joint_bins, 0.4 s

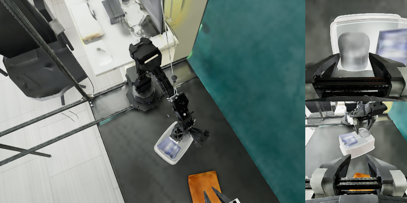R joints -13 -39 68 -42 -17 37, 33 -144 227, 2 96 -26, 100 -2 0, 28. L joints 12 -2 30 2 58 -14, 71 134 114, 2 -9 -100, -91 -42 2, 61. Camera -153 5 1042, 16 35 -92, 91 -42 0

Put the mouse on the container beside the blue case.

128 128 128 128 128 128 114 127 128 128 129 128 126 79
